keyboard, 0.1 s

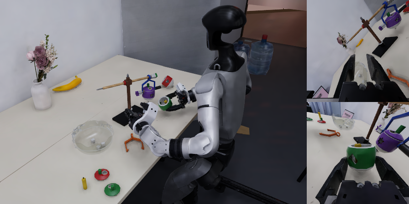R 59 656 1040, -94 27 -22, -29 -26 92, 60. L -86 565 847, -48 -1 88, 61 71 35, 26. Camera 718, 0 52 85, 100 0 0

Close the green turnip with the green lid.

R> x15 L> a3 f4 s9 i1 q2 l2
